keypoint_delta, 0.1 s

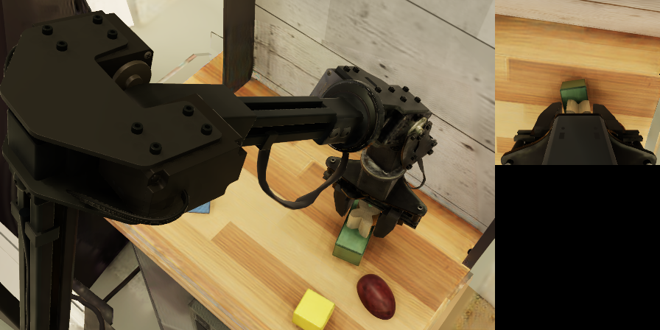R 115 538 287, 0 100 0, 83 0 -56, 32. Camera 587, 0 84 54, 100 0 0

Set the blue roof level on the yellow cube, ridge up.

R500497499496501502504501497
